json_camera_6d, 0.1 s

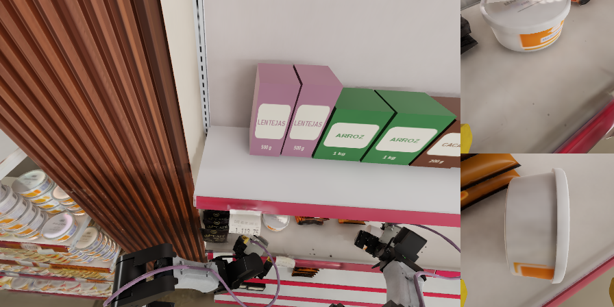R 547 343 717, 40 18 90, 82 36 -44, 93. L 105 370 747, 53 -8 84, 76 48 -43, 94. Camera 852, 3 -71 -71
{"right": {"position": [0.547, 0.343, 0.717], "rotation": [0.402, -0.916, 0.004, 0.822, 0.359, -0.443], "gripper": 0.093}, "left": {"position": [0.105, 0.370, 0.747], "rotation": [0.370, -0.873, -0.317, 0.763, 0.480, -0.433], "gripper": 0.094}}

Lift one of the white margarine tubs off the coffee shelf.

{"right": {"position": [0.551, 0.343, 0.722], "rotation": [0.407, -0.913, -0.004, 0.816, 0.366, -0.447], "gripper": 0.094}, "left": {"position": [0.105, 0.370, 0.752], "rotation": [0.363, -0.883, -0.298, 0.792, 0.460, -0.401], "gripper": 0.094}}
